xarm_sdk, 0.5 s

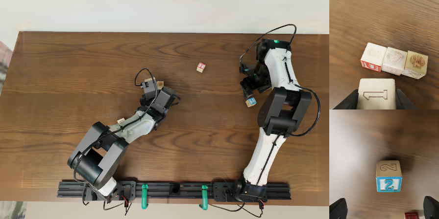R 393 -335 74, -25 -9 -96, 35 -94 0, 70. L 388 98 72, 73 19 -65, 29 -96 4, 30. Camera 27 37 896, 33 1 -94, 1 -100 0
right.set_servo_cartesian([392.9, -335.4, 74.2, -179.9, 15.2, 20.7])
right.set_gripper_position(647)
left.set_servo_cartesian([388.2, 98.5, 71.9, 176.1, -49.1, 19.9])
left.set_gripper_position(282)

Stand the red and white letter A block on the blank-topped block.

right.set_servo_cartesian([391.5, -335.9, 71.4, -179.8, 15.8, 20.8])
right.set_gripper_position(651)
left.set_servo_cartesian([394.2, 103.9, 74.5, 180.7, -63.8, 1.1])
left.set_gripper_position(0)
